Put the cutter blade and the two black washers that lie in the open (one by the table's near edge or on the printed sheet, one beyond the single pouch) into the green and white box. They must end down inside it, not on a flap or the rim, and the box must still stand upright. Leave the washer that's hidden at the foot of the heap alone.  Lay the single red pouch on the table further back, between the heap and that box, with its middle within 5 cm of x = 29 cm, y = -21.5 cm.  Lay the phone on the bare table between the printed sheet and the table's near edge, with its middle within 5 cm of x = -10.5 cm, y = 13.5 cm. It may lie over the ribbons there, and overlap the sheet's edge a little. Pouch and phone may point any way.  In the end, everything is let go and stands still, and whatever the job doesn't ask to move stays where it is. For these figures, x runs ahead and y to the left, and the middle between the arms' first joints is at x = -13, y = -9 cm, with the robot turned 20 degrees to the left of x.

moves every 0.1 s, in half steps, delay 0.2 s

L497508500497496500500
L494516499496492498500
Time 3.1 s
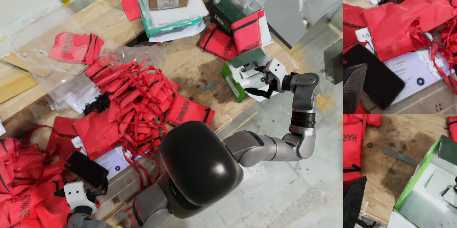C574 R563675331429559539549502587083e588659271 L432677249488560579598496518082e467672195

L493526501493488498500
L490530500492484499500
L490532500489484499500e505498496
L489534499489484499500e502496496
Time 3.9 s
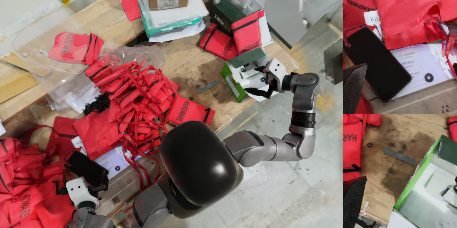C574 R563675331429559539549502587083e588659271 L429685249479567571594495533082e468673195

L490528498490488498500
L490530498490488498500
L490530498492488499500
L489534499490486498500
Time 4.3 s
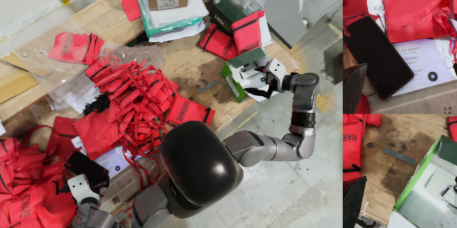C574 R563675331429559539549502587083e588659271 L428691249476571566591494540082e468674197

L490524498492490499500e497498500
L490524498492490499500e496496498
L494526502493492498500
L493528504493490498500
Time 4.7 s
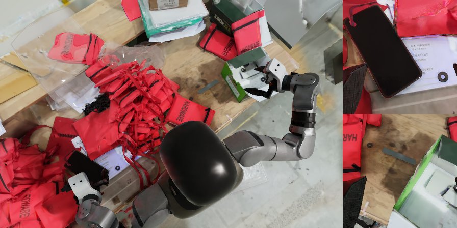C574 R563675331429559539549502587083e588659271 L426695249471574560588496547082e467676198

L496526501492492496500
L494524499492492496500
L492522496493492498500
L490522498493492501500
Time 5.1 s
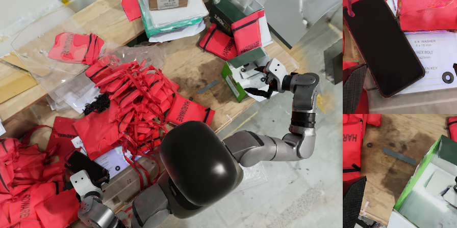C574 R563675331429559539549502587083e588659271 L426700249471578556585495552082e467677199

L493520498493494501500
L494518499493494501500e496498501
L493514498494494499500e495494497
L500512503497496497500
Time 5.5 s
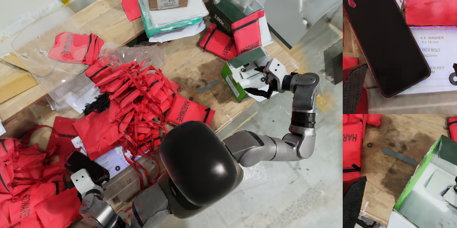C574 R563675331429559539549502587083e588659271 L424704248467580550582498557082e467677201

L497510503497494500500
L497510500494494499500
L498510501496494498500
L497510500494494499500
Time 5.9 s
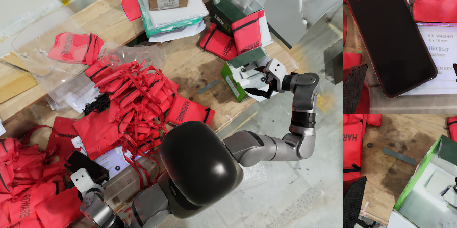C574 R563675331429559539549502587083e588659271 L424706249467582547580498559082e466678201

L497508500497496500500
L496508498496492501500
L496506498496488501500
L501504502497488497500
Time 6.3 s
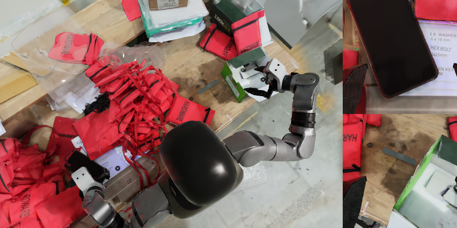C574 R563675331429559539549502587083e588659271 L423708248465583543578500563082e465679203

L503502503499488496500
L501502504499486498500
L501502504499484498500
L501502504500482497500
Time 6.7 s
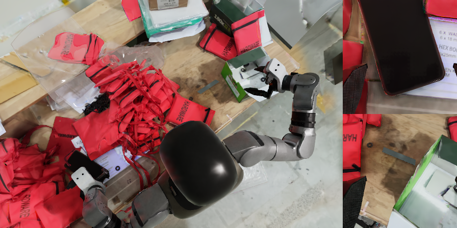C574 R563675331429559539549502587083e588659271 L423710247463585538572501569082e465679203

L501502504501478494500
L501502504501476494500
L503504503499474493500
L503504503499472493500e495490488
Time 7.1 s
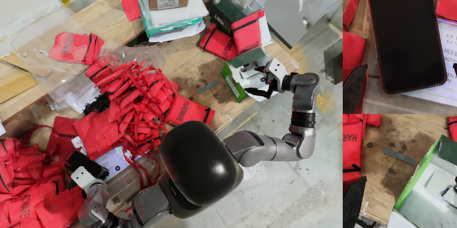C574 R563675331429559539549502587083e588659271 L422711247459586531562501579082e464679205

L504502507501482494500e494486484
L502498509503492497500
L503498510
L499496506
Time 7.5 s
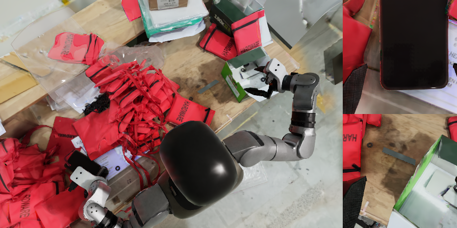C574 R563675331429559539549502587083e588659271 L422712247459588524552501586082e464679205

L499496506
L498496504
L498496504
L500496503
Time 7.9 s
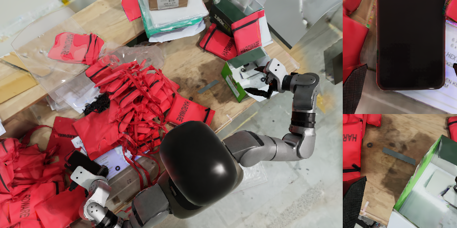C574 R563675331429559539549502587083e588659271 L422712247459588525551500586082e464679205

L500496503
hold
hold
hold
hold
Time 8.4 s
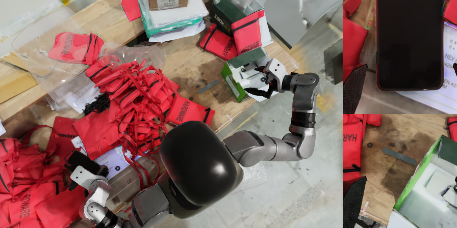C574 R563675331429559539549502587083e588659271 L422711248458587525552500586082e464679205

L494504502
L489510506
L484518506
L487526503e491490495
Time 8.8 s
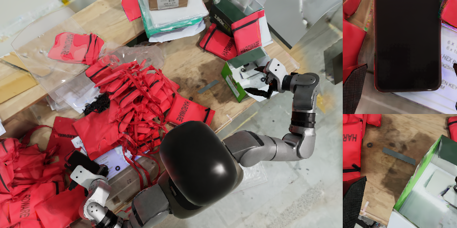C574 R563675331429559539549502587083e588659271 L421711249458587527552499585082e463679205

L488530502e491486489
L487528503
L491524505
L490518500
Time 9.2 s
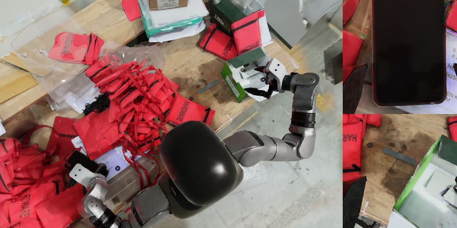C574 R563675331429559539549502587083e588659271 L419715250459587526552499585082e462678205

L494512499500500500460
L496508498500500500460
L499504498500500500460
L500504497499498498460
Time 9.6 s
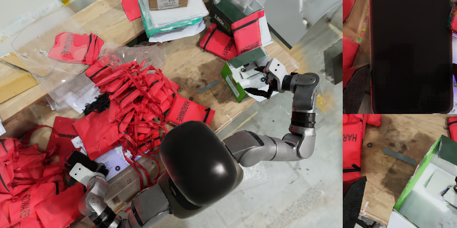C574 R563675331429559539549502587083e588659271 L418717250458587526553499585078e461678205

L502504496499498498460
L505500491
L509496485499494498490
L512492483499494498490
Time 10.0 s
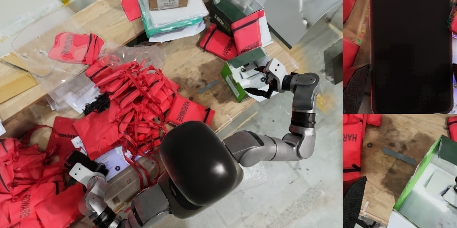C574 R563675331429559539549502587083e588659271 L418717250458587526552499585078e462678205

L511488485500494500490e507492484
L507472489e499484483
L503458495
L504444499504504502490
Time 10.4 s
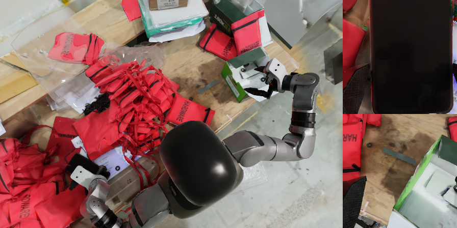C574 R563675331429559539549502587083e588659271 L421716246459588523549501587078e462677203

L506440495503506503490
L505458496503506503490
L503476503
L497488503e496490495
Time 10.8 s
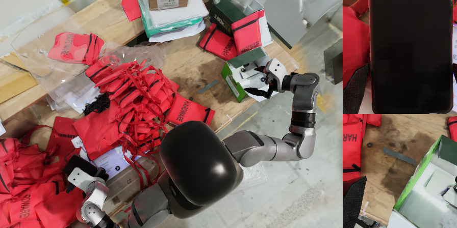C574 R563675331429559539549502587083e588659271 L422708245459588524552501585078e461673200

L496492501
L496494501
L498496504
L497496503
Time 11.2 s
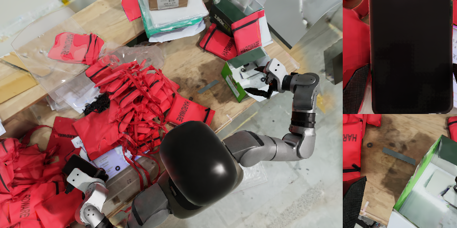C574 R563675331429559539549502587083e588659271 L422707245459588525552500585078e461671199

L496496501
L497498500
hold
hold
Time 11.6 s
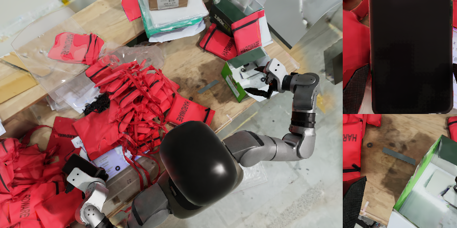C574 R563675331429559539549502587083e588659271 L421707246458587526552500585078e461671198

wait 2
L503498497501502502490
L508496494501504504490
L514496486501508507490
L522496482502510509490e532492473
L525494480502512512490e539488468
L519490485502510512490
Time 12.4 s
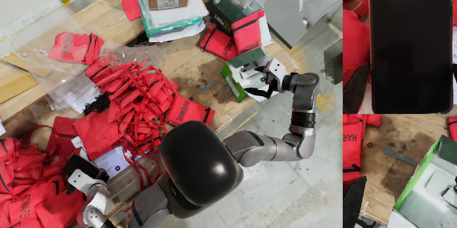C574 R563675331429559539549502587083e588659271 L424706244457586528555500583078e464671196

L518494488504508507490
L520498486501506504490
L526504478496506501490
L526502478496508501490
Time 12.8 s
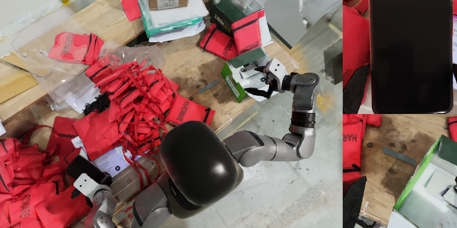C574 R563675331429559539549502587083e588659271 L428705242454583532560502580078e470670192

L529504479497508500490
L522504482498506501490e529482482
L522508482496510498490e519474482
L521512485495514494490
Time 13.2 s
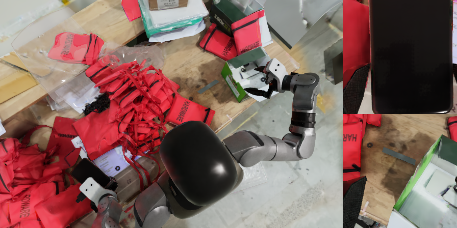C574 R563675331429559539549502587083e588659271 L432705238456583533564503577078e475668190

L527516488494516489490
L527518486491516489490
L529522484490526488490
L527526483490536488490
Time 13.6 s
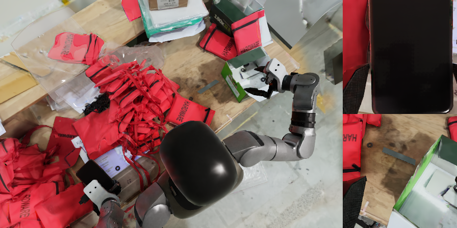C574 R563675331429559539549502587083e588659271 L436707236462586534570503571078e477664187

L521524485491542492490
L517520489496544495490
L512516493497544497490e485446489
L509516492499544498490e484452493
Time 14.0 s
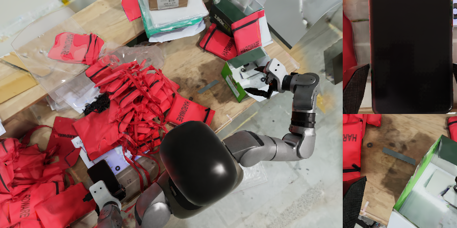C574 R563675331429559539549502587083e588659271 L440710235476589538586501552078e475657185

L507514496500546500490
L508514494502544499490
L508512494502546499490
L508512491502544499490
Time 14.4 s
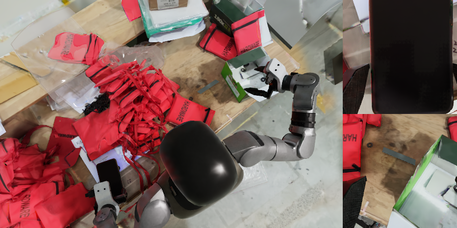C574 R563675331429559539549502587083e588659271 L441712234488590543597501525078e472650184

L508512491500544500490
L510514490499544498490
L510514490499546498490
L508512488500546497490
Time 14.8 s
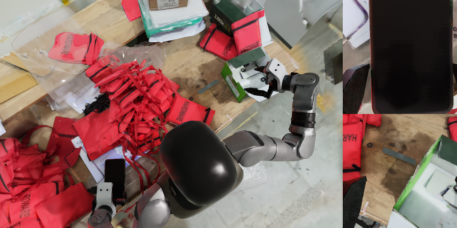C574 R563675331429559539549502587083e588659271 L443713235501589546600501497078e469648185

L508512488502544499490
L510512490502544496490
L510512490502544496490
L510512490500544497490
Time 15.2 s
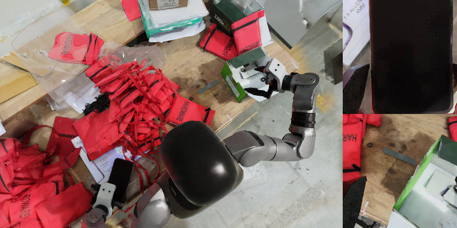C574 R563675331429559539549502587083e588659271 L444715235514588545595501468078e464648187

L511512488500544497490
L511512488499544496490
L512512490499544496490
L513514487498544494490
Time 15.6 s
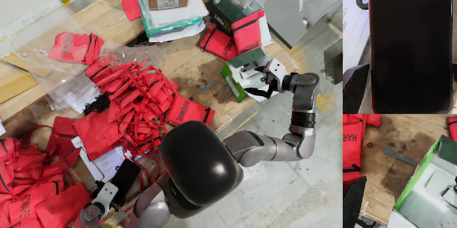C574 R563675331429559539549502587083e588659271 L445716235527587540581502442078e460650190

L514512489498536494490
L512512490497526497490e492518509
L511510488497512497514e501512502
L506508492497504497506
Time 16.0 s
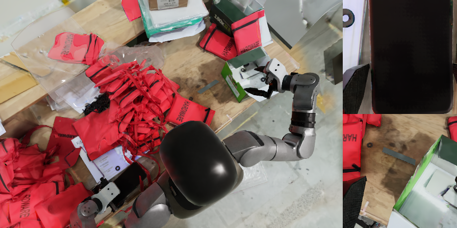C574 R563675331429559539549502587083e588659271 L446717235537587532565500424078e456652193

L504504492497498497505
L501506492
L501504492
L499504493
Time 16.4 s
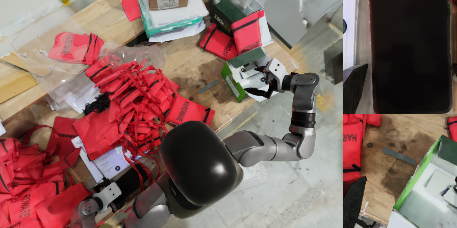C574 R563675331429559539549502587083e588659271 L447717235539587532562501422082e456653193

L498494494499492498500
L496484493497490497500
L485458494502478493500
L474436493506472492500
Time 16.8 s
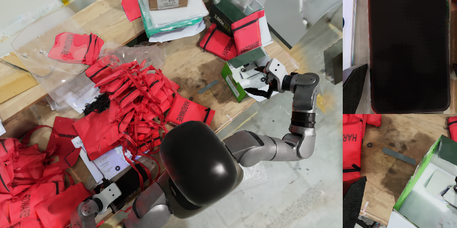C574 R563675331429559539549502587083e588659271 L447717233538587532565499424082e457652192

L458418490512462490500
L448410491516460492500
L439402483519456492500
L437398474519454492500
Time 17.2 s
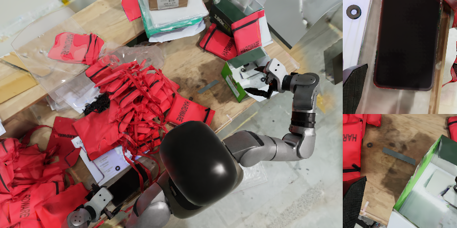C574 R563675331429559539549502587083e588659271 L442705230537583541578496437082e459647190

L445402470519460495500
L453410468519466498500
L468434474513478500500e504466499
L478452479508484501500e500464503
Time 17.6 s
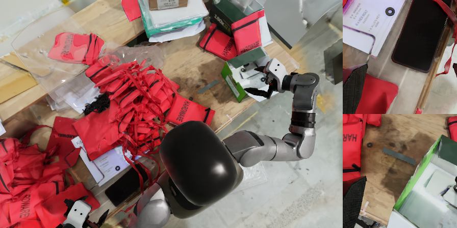C574 R563675331429559539549502587083e588659271 L434689225530577556590497456082e462642188

L488474492505494503500
L490484500507496505500
L494494499
L494496499
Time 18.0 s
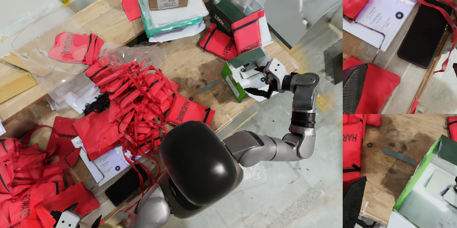C574 R563675331429559539549502587083e588659271 L432684223527575560592499460082e462639188

L496496498
L496496498
L496496498
hold
hold
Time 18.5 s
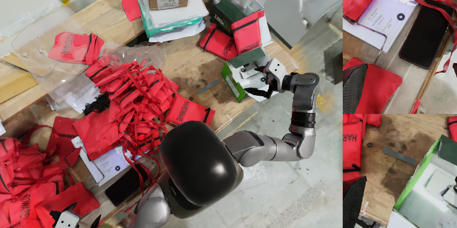C574 R563675331429559539549502587083e588659271 L431683223526575561592500461082e462638188

hold
hold
R490506500500494500493
R481512502500490497493
R460528505499476493489
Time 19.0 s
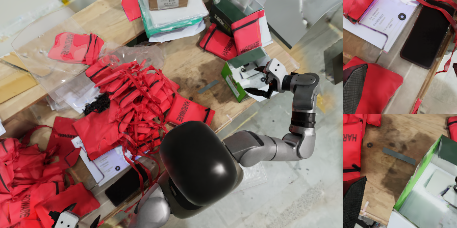C574 R562675331429559538549502587080e588659272 L431683223526575561592500461082e462638188

R445540506500466490492e500486528
R434550505500460487489e498482535
R432552502500458490492
R432554499500458490489
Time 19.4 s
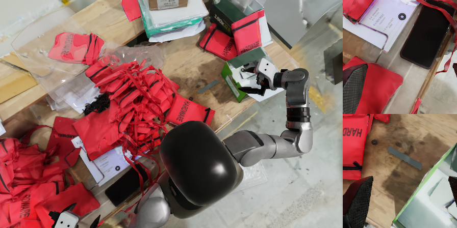C574 R554681332428564526533499594067e587659276 L431683223526575561592500461082e462638188

R438552499500456487492
R445556496502458483489
R448554496502458483492
R451554494502458483489e478492549
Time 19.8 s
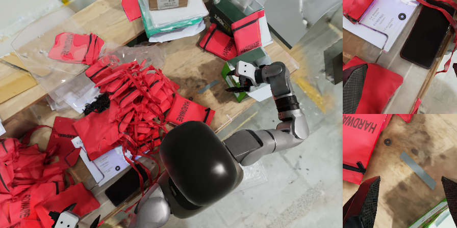C574 R542689333427568508508496600053e584658284 L431683223526575561592500461082e462638188

R454552494503456482492e474492550
R456550490503458485489
R456548490501458486493
R461548488502458483495
